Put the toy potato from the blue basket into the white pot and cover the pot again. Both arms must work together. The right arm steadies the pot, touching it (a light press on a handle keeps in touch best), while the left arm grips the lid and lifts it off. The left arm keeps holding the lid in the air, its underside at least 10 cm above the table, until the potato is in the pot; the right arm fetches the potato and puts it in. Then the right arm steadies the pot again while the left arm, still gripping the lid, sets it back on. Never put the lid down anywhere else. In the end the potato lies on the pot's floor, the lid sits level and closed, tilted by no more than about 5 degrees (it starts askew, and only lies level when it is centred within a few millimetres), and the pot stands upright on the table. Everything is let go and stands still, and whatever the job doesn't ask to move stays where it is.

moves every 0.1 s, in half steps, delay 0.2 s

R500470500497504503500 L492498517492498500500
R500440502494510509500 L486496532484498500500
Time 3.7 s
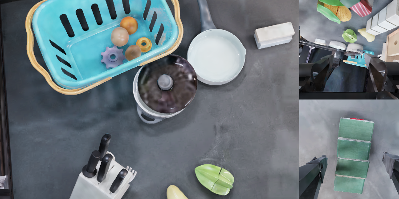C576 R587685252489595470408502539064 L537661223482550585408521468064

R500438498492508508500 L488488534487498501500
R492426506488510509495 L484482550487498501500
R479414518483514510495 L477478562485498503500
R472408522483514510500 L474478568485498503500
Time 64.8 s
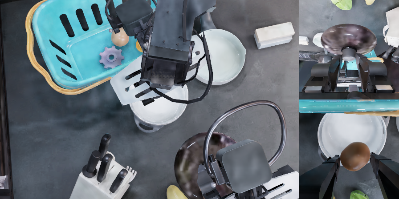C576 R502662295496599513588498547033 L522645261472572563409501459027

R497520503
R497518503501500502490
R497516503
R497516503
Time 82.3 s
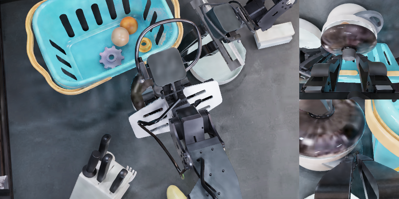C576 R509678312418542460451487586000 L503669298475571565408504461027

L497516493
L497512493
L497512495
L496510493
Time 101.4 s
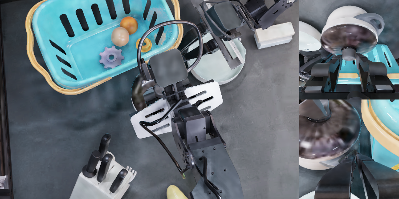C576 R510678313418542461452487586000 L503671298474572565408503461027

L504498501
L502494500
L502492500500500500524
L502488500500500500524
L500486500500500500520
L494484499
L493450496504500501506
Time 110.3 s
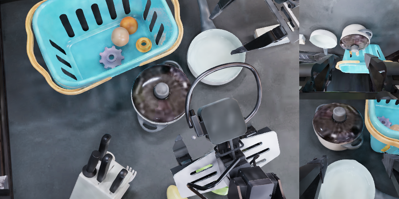C576 R529655316422550462450488586063 L519653275475573564408503461064

L493492496
L494488499
L494490499
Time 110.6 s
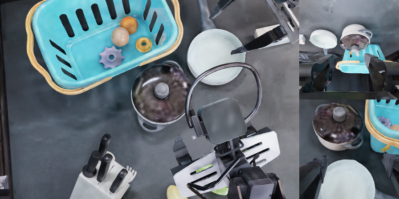C576 R529655316422550462450488586063 L519653275475573564408503461064

L493490496
L495492497
L495490497
L492490498
done
